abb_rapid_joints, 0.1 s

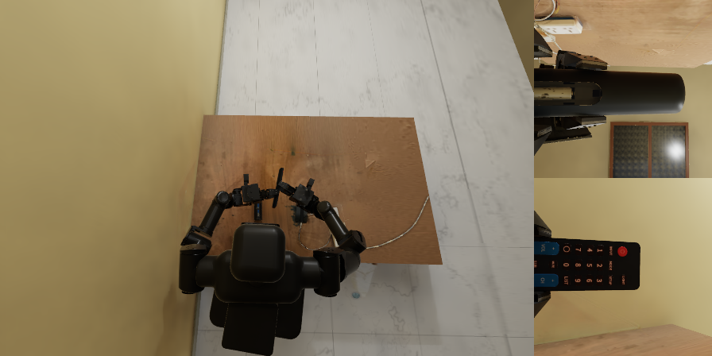R joints -9 -37 41 -73 -112 34 37, 426 -89 244, 49 87 7, 1 8 -100, 46. L joints -10 17 -27 -75 91 58 -17, 378 -68 245, 18 -98 -9, 0 -9 100, 61. Camera 66 -30 1509, 30 1 -95, 2 -100 -1
T_ROB_R: MoveAbsJ [-9.4,-36.6,41.0,-73.3,-111.6,34.2,37.5], vmax, fine, tool0;
T_ROB_R: g_MoveTo 46.1;
T_ROB_L: MoveAbsJ [-10.2,17.1,-26.9,-75.1,90.9,57.7,-17.2], vmax, fine, tool0;
T_ROB_L: g_MoveTo 61.1;

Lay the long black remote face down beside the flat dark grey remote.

T_ROB_R: MoveAbsJ [-9.3,-36.7,41.0,-73.3,-111.7,34.2,37.5], vmax, fine, tool0;
T_ROB_R: g_MoveTo 25.3;
T_ROB_L: MoveAbsJ [-10.9,17.8,-28.6,-74.9,92.2,56.6,-17.3], vmax, fine, tool0;
T_ROB_L: g_MoveTo 24.7;
